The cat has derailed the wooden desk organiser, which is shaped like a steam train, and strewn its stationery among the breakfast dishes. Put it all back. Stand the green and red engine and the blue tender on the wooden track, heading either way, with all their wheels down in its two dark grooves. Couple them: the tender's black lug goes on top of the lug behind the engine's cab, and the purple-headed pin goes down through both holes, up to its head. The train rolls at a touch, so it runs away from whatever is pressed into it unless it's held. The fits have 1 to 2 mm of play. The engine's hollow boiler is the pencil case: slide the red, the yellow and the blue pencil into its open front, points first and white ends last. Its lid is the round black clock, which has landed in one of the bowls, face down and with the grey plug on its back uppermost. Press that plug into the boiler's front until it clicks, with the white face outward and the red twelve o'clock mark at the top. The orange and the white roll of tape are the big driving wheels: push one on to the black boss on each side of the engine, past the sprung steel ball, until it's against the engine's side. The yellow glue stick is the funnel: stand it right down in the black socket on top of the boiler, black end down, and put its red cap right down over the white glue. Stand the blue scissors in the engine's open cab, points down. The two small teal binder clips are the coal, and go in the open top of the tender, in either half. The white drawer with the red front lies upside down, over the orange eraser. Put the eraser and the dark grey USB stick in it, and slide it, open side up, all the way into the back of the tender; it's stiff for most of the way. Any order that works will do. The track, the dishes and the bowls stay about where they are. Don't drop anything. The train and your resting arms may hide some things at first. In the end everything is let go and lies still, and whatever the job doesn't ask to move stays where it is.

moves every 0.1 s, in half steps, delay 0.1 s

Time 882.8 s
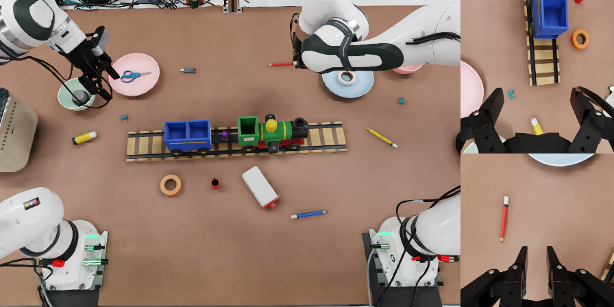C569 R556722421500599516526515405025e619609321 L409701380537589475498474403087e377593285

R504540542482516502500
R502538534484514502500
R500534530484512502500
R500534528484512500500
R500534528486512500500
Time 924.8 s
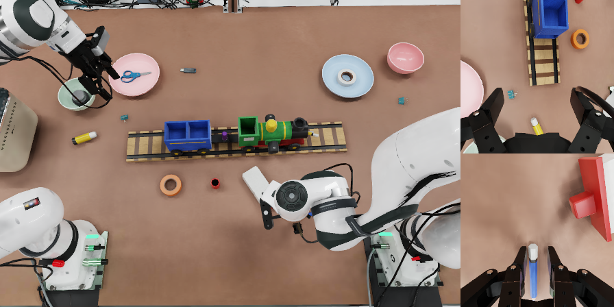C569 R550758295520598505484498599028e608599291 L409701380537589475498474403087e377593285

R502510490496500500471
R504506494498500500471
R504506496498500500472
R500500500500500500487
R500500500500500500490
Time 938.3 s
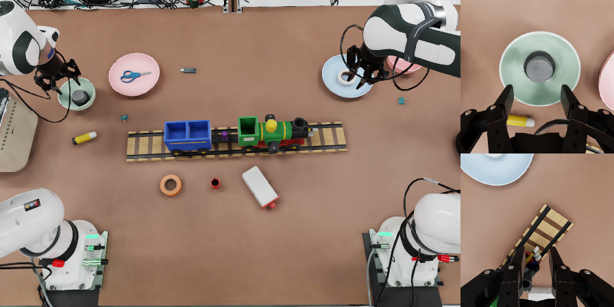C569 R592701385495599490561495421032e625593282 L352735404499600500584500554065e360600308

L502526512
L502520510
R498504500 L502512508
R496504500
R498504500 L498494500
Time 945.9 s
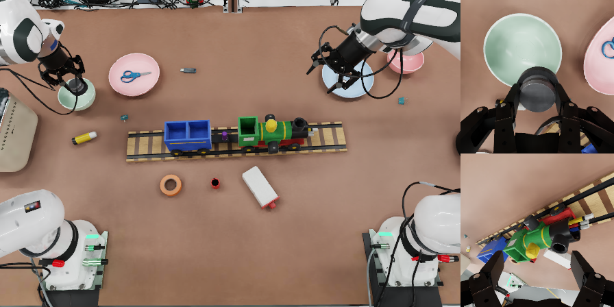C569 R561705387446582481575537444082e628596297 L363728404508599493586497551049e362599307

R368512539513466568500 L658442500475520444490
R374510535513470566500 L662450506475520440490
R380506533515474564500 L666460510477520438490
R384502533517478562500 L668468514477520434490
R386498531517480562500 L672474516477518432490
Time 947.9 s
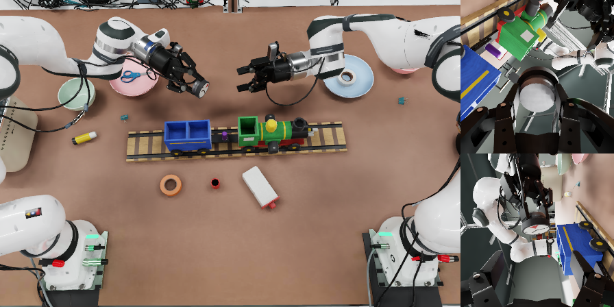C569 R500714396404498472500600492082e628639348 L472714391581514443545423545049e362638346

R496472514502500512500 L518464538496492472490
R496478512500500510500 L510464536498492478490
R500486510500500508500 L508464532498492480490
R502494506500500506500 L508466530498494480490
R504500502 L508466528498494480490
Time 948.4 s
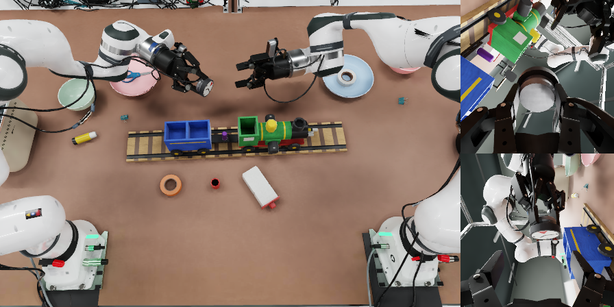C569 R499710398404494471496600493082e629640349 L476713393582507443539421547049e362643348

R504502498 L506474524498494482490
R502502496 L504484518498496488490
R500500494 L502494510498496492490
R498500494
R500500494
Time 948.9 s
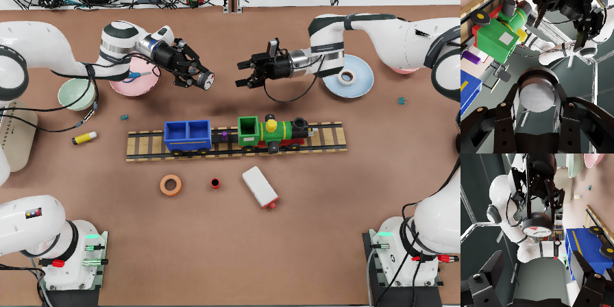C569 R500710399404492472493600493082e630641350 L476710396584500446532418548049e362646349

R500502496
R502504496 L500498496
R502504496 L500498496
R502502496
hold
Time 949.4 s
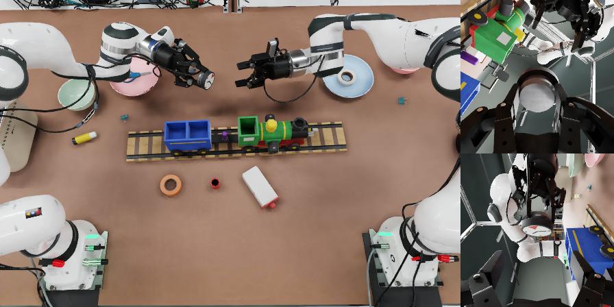C569 R500710399404492472493600493082e630641350 L477709396584499446530418549049e361647349

L498502496
L498502496
L498502496
L498502496
R500504498 L498502496
R500504498 L498502496
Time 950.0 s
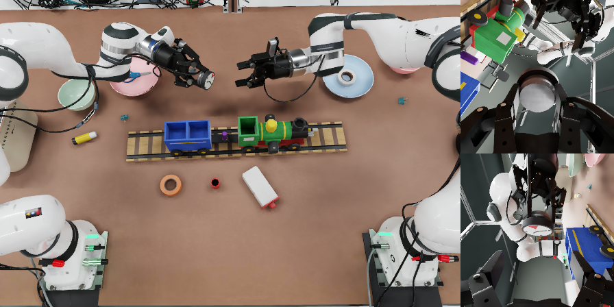C569 R500709399405492471494600494082e630641350 L477709396584499446530418549049e361646349

R500506498 L498502496
R500506498 L498504496
R500504498 L498504498
R500504498 L500504500
hold
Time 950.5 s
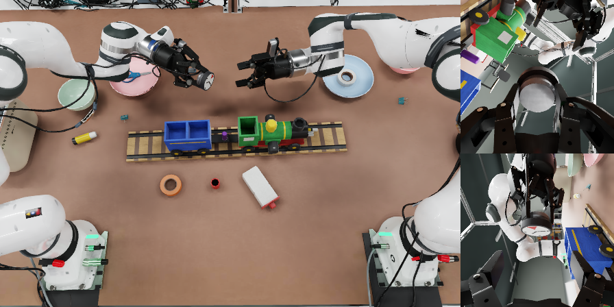C569 R500710399404492471494600493082e630641350 L476709396584500446531418548049e361645349

hold
hold
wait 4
R492498498502502496500 L504500504
R486496496506502494500 L508502504
R466490490518500484500 L508502504
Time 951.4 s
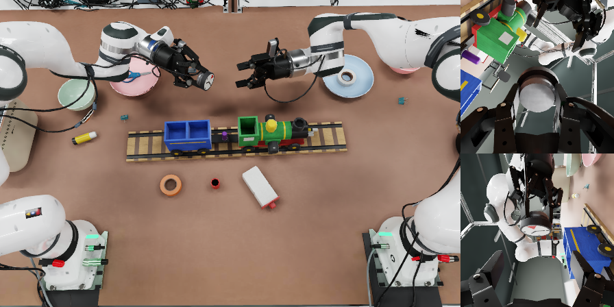C569 R500711398404494471496600494082e629640349 L476710396584500446531418548049e361645349

R448482483528498478500 L506502504
R438478479536498474500 L506502504
R436476475538496472500 L504500504
R450482478530496478500 L504500506
R468488484522496484500 L502500506
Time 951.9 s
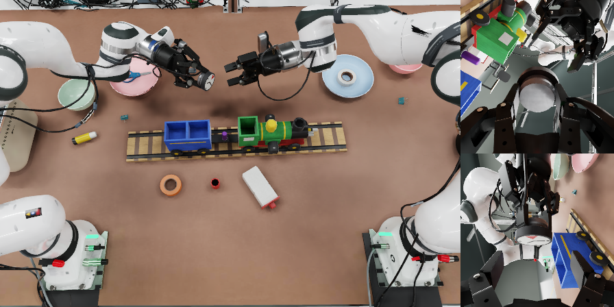C569 R490708396405512471510599510082e623633345 L477710396584501446532418548049e361645349

R488500492512498492500 L502500506
R502508500504498496500 L502502506
R508510504 L502502504
R508510504
R504506502
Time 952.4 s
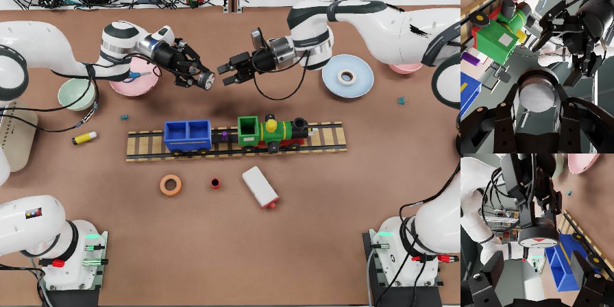C569 R487707394406520472516597518082e619628341 L477710396584501446532418548049e362645349

hold
hold
hold
hold
hold
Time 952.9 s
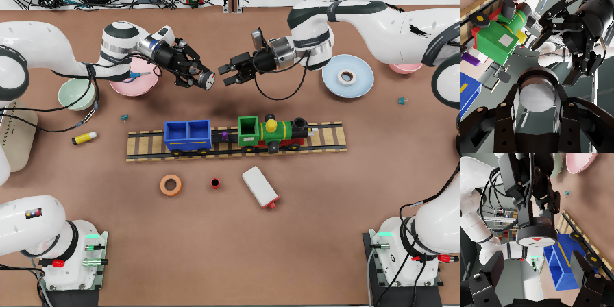C569 R488707395406521472516597518082e619629341 L477710396584501446532418548049e362646349

hold
R498498502 L500496498
R498496504 L500496498
R498494506 L498496498
R496494506 L498496498
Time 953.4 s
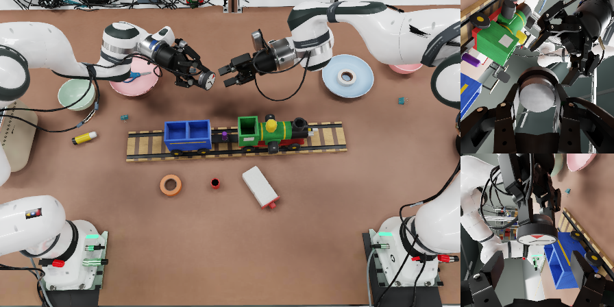C569 R488708394407520471516597517082e620629342 L477710397584501446531418549049e362646349

R496496504 L498496498
R496496502
hold
hold
hold
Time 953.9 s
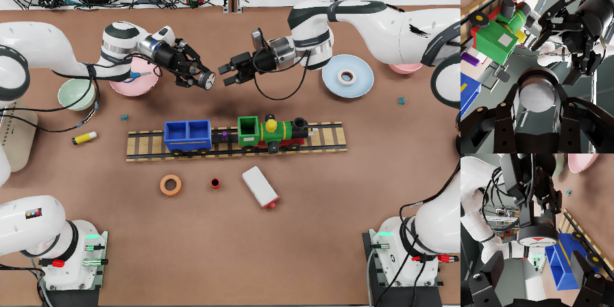C569 R487707395406520471515597517082e619629342 L477710396584500446531418548049e362646349

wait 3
R492504498
R484506496
R472510494500498498500
R464512492
R458514494
R458516494
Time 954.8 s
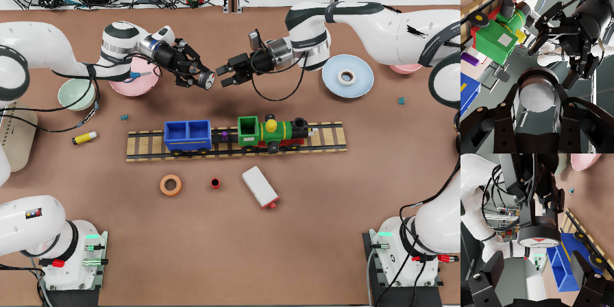C569 R485707393407519469514598517082e619631342 L477710397584500446531418549049e362646349

R464514496
R470512498
R476510500
R482510502
R486508504
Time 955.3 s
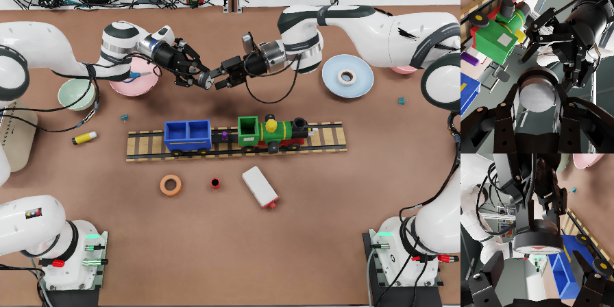C569 R480708392407518469514598517082e616633343 L477710397584500446531418549049e362646349

R488508504
R490508504
R490508502
R490508502
R490506500
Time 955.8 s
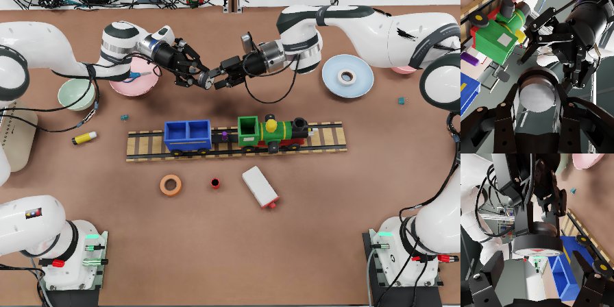C569 R480709392407519469514597517082e616633343 L477710397584500446531418549049e362646349

R494504500
hold
R502502502
R504502504
R504502504
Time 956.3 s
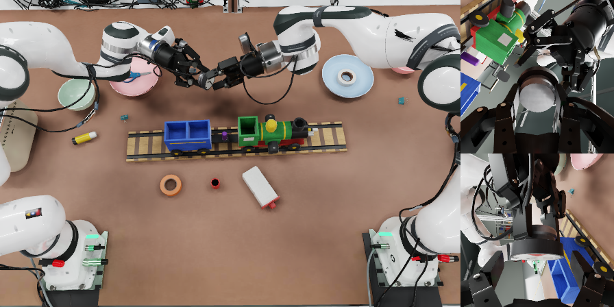C569 R478709392407520470515597518082e615633343 L477710396584500446531418549049e362646349

hold
hold
hold
R500498496
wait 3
R502498498500500500460
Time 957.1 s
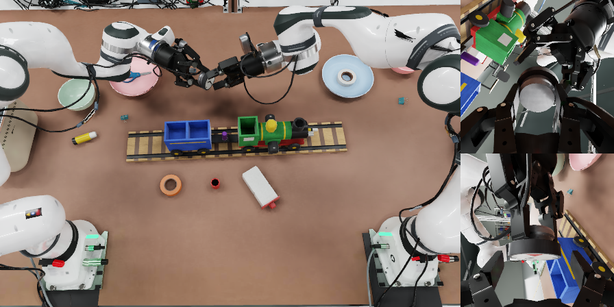C569 R478710392407521470516597518082e614633343 L477710396584500446531418549049e362646349

R502498498500500500460
R500498498500500500460
R502498498500500500460
R502500500500500500460
R502500500500500500460
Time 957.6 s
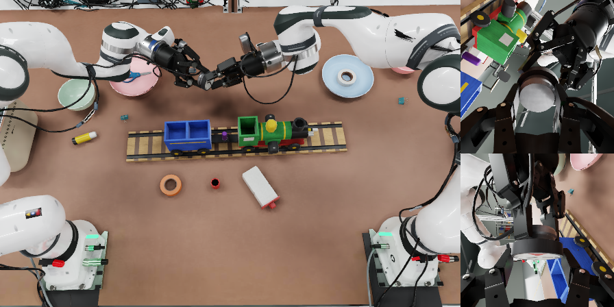C569 R478709392407520470515597518062e614633343 L477710396584500446532418548049e362646349

R502500500500500500460
hold
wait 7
L502498500500500498522
L502498500500500498522
L502498500500500498522
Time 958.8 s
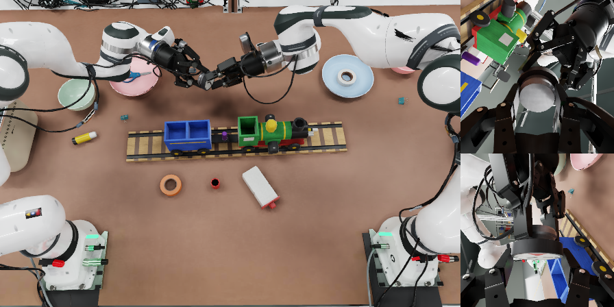C569 R479709392407520470515597518062e614633343 L477710396584500446532418548052e362646349

L500500502500500500515
R496496496 L496506504
R494494494 L494510504
R496494494 L494510504
R496494496 L496508504
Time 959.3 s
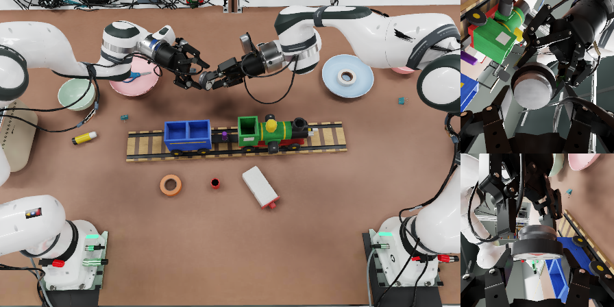C569 R479710393407521470516597518062e614633343 L478709396584500446531418548071e362646349

R498494498 L498506502
R500494500
R500496500
R502496502
R504494498
R508494494
R512490486
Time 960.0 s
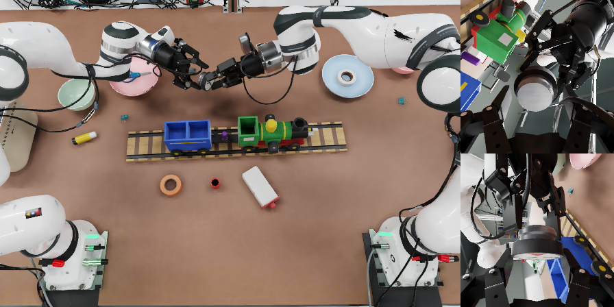C569 R478710392407520470516597518062e614633343 L477710396584500446531418549071e362646349

R518490480
R522488472
R526488468
R530488466504500500490 L488500510
R530488466 L476500518
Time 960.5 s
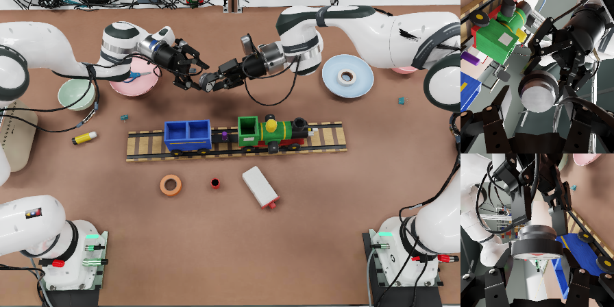C569 R480707389407520469515597517062e616630341 L477710396584500446532418548071e362646349

R536486462506500498490 L468500522502500504500
R538484458508500498490 L466502522504502508500
R555480445516500496490 L490506498510504522500
R569476435522498496490 L512512474516506536500
R585478427528498492490 L539522444525510558500
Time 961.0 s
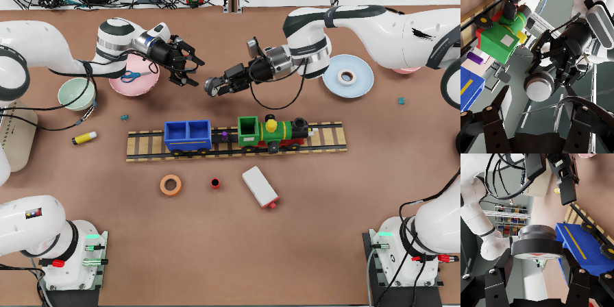C569 R484705383407520470515597519062e619624338 L473710400584501446532418548071e361646349

R597480425534496490490 L557528425535512576500
R617482421544494488490 L563530409541514588500
R635482417552492487490 L557530405545514594500
R651486417558490485490 L543530412543512590460
R661490420562488483490 L531532424541510584460
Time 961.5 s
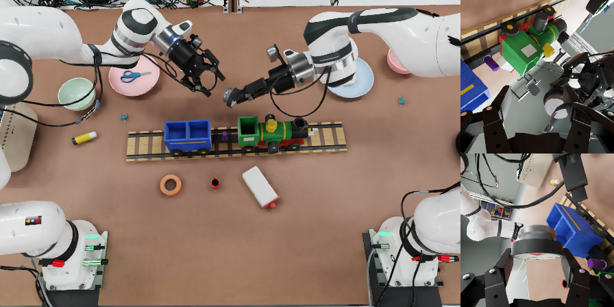C569 R501701370409531472517589543062e625607319 L489713387570544443567433531070e376629341

R665498428564486481490 L519534438537508574460
R665502434566484481490 L514534450533508566473
R663508446566482481490 L510534462529506556489
R662512454566480481490 L508530470528506550500
R660520466564478481490 L508524480526504544500
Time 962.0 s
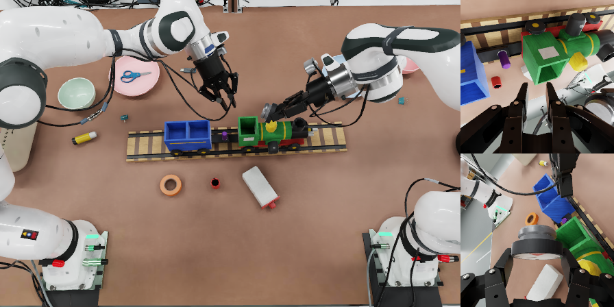C569 R527703359415547478519567572062e623595290 L497716374542575449591461516026e391618329

R660526470562474479490 L510518486524504540500
R656538480560470479490 L506512492520504534500
R652546485558468479490e495506426 L502506496518504530500
R642556497552468481490e504502466 L498506500514504526500
R632564509548468480490 L496506504514502522500
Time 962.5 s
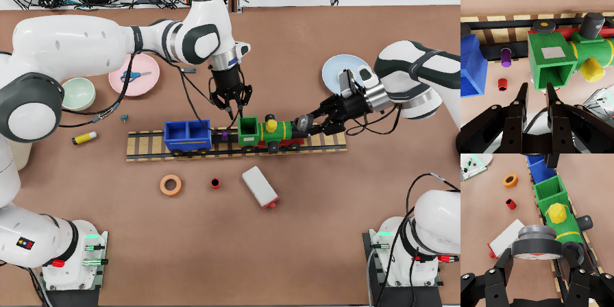C569 R559712354425566489512529595062e618595268 L502720367520588457598482509026e401618325

R610570519542472482490 L496508504512502522500
R594572527536474484490 L498512504512502522500
R576576535526478488490 L502514502512504522500
R566582541518480490490 L506518502512504520500
R552584547510484496490 L506526502510504518500
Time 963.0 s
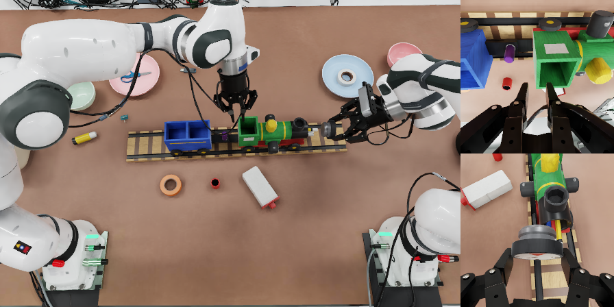C569 R579725357435576498501504600062e620594270 L503719364510592462599492507026e405618322

R542586550506486500490 L504532502508502516500
R521578554502490502490 L500540506506502512500
R505572558500492504490 L498544508506500508500
R486552548500492504490 L496544510506500506500
R472534538500492504490 L496544510506500504500
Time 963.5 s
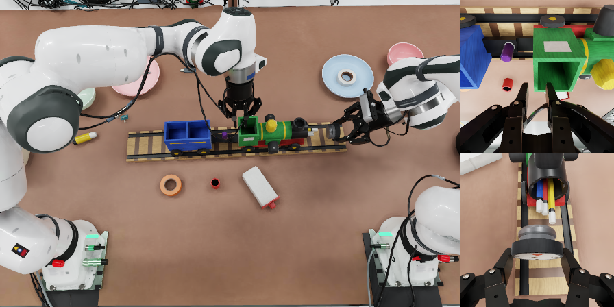C569 R586739362437577498498501600062e627594289 L505724361504593463600498506026e409620322

R474516530502492502490 L498544510508500504500
R480506524502494502490 L498544508508500504500
R486500518504494500490 L496542506508500504500
R488500516504494500490 L494536506508500502500
R490500514504494498490 L494528510510500502500
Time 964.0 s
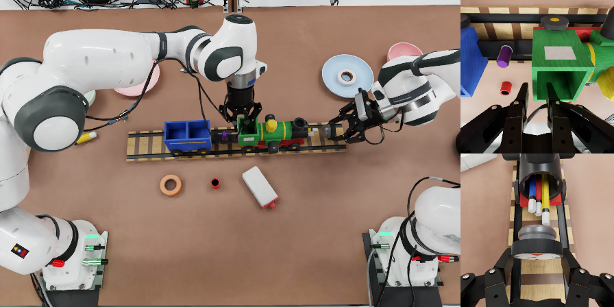C569 R584743364435576497498502600062e631596298 L505728360503592462600499506026e410622323

R490500514504494498490 L492522512510502502500
R490500514502494500490 L492516514510502502500
R492502508 L492514514508502502500
R498504504 L492514514508502502500
R502506502 L492514514508502502500
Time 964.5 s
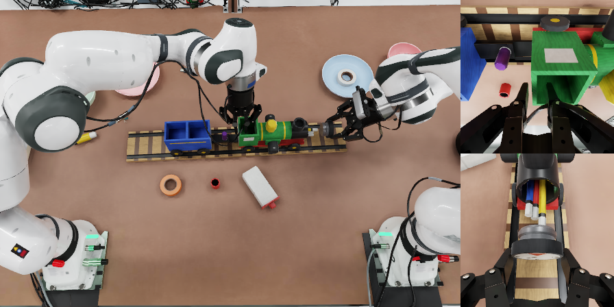C569 R582742365436577497495500600062e631596298 L505730359503592462600499506026e410622323

R504504500 L494512510506500502500
R504502500 L496508506
R504498500 L498504504
R506496502
R506496502
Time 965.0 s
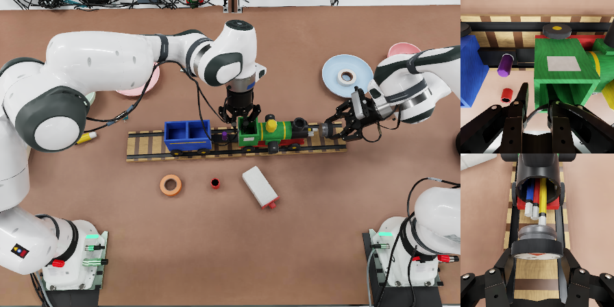C569 R582743366436576496494500600062e631596300 L504732361502594465600500506026e410622323

R504496500
hold
R500496498
R500496498
R500496498
R500496498 L500502502
R496496496 L502502500500500500474
R490494496 L502502500500500500474
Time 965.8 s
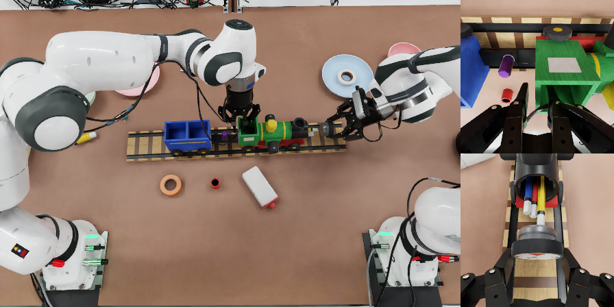C569 R583743366436576496495500600062e632596300 L504732362502594466600500506025e410622323

R480494496 L502502500500500500476
R470494496 L502500500500500500492
R458494496 L502504500500500500493
R450494496 L502506500500500500493
R444496497 L502506500500500500493
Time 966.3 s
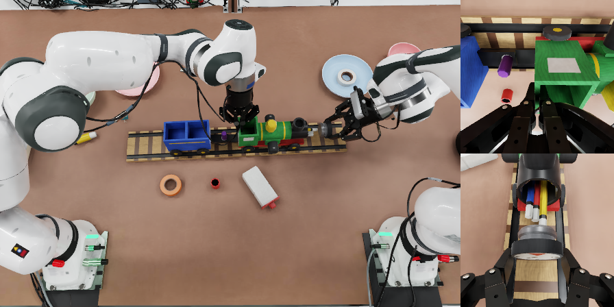C569 R580743365435576495493500600062e631596300 L504732362502594466600500506007e410622323

R444498499 L502504500
R446500501502506498490 L502504500
R448502503502506498490 L502506500
R460500504500506498490 L502506500
R470498504500506498490 L502504500
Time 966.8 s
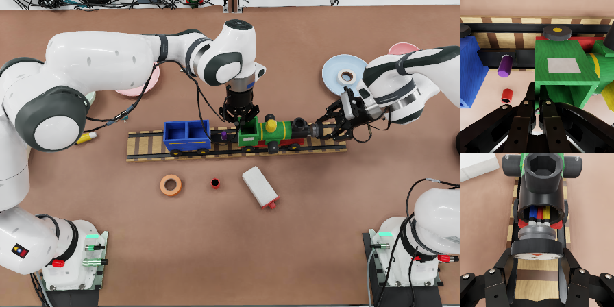C569 R573741364435576495491500600062e629596299 L504732362502594466600500506007e410622323

R480498506500508498490 L502504500
R486496506500508498490 L502504500
R488496506500508498490 L500504500
R488498504500506498490 L500504500
R490498504500506498490 L500504500
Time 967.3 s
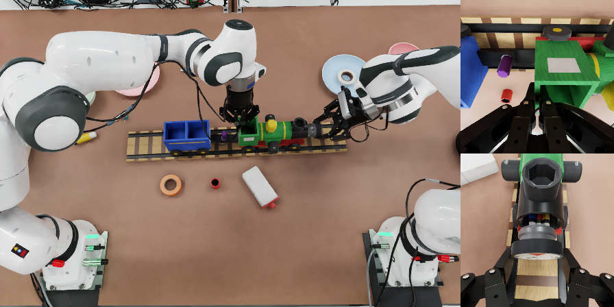C569 R571741365436576495492500600062e629596299 L504732362502594466600500506007e410622323

R490498502500506498490 L500504500
R490498502500506498490 L500504500
R490498502 L500504500
R492498502 L500504500
R496498500 L500504500
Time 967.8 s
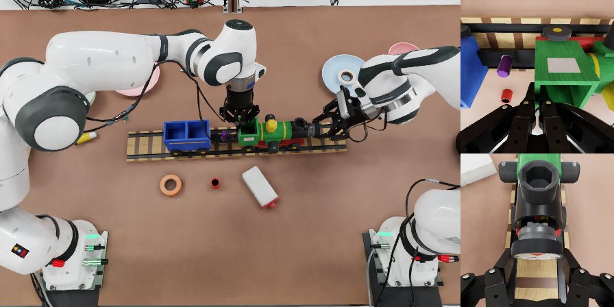C569 R570741365436576495493501600062e629596299 L504732362502594466600500506007e410622323

L500504500
L500504500
L500504500
L500504500
L500504500
L500504500
L500504500
L500504500
L500504500
R502502498 L500504500
L500504500
R498502498500500502490 L500504500
R494504498 L500504500
R488502498 L500504500
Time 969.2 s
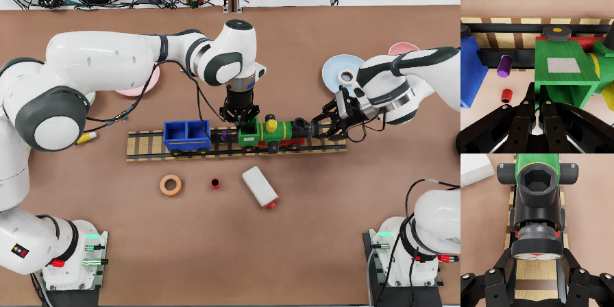C569 R569741365436577496495500600062e628596299 L504732362502594466600500506007e410622323

R482502498 L500504500
R472502498 L500504500
R462504498 L500504500
R460504500 L500504500
R460504502 L500504500
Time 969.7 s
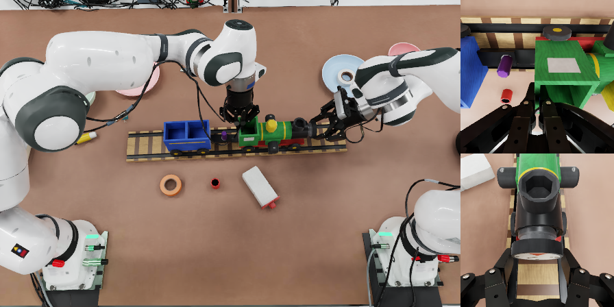C569 R567741364436577497496500600062e628596298 L504732362502594466600500506007e410622323

R464504500 L500504500
R468504500 L500504500
R472504500 L500504500
R472504500 L500504500
R476504500 L500504500
R482504500 L500504500
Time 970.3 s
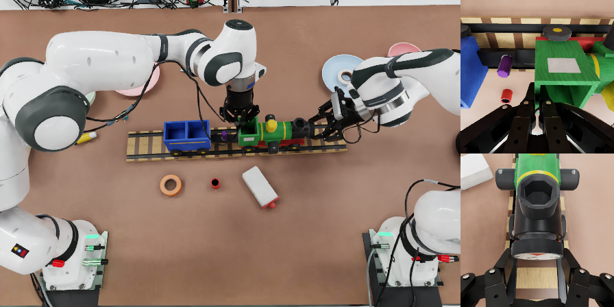C569 R566741364436577498495499600062e627596298 L504732362502594466600500506007e410622323

R488504502 L500504498
R492504504 L500504498
R494504504 L500504498
R496504504 L500504498
R498504504 L500504498
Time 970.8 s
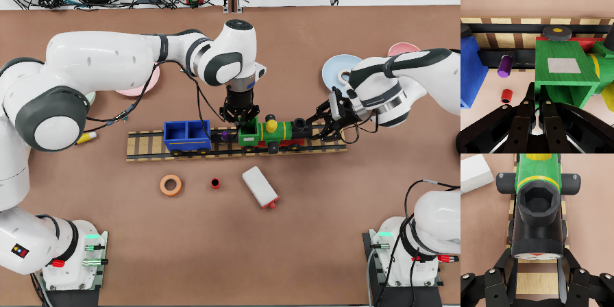C569 R564740364436577497495499600062e627596299 L504732362502594466600500506007e410622323

R498504504 L500504498
R498504504 L500504498
R498504504 L500504498
R498504504 L500504498
R498502502 L500504498
L500504498
L500504498
L500504498
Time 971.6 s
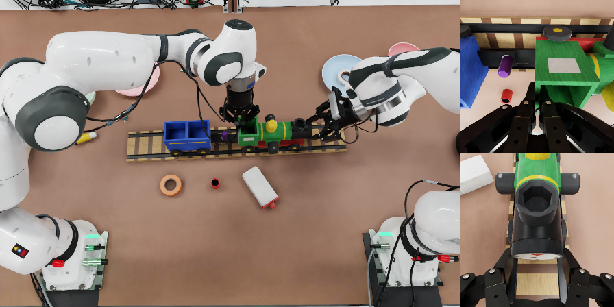C569 R564741364436576497495500600062e627597300 L504732362502594466600500506007e410622323

R498500502500498502522 L500504498500500500522
R498500502500498502522 L500504498500500500522
R498500502500498502522 L500504498500500500522
R502500502502498500517 L500498498500500500510
R506500498 L500486500
